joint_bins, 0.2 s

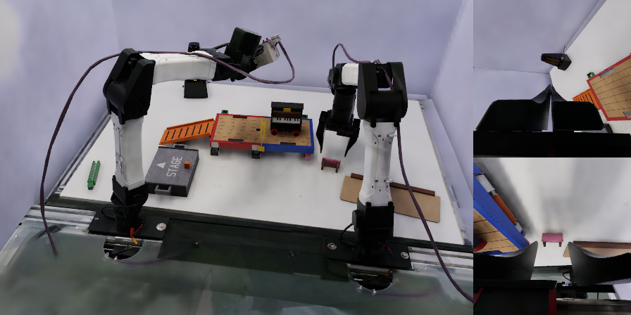R joints 11 115 88 -60 1 20, 349 -229 53, 6 0 -100, -15 -99 -1, 69. L joints -42 97 83 -10 -45 46, 433 107 278, 95 11 -29, -21 -45 -87, 0. Camera -714 -79 863, 77 11 -63, 14 -99 0

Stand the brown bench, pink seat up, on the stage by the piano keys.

128 128 129 127 128 128 195 128 128 128 128 128 128 0
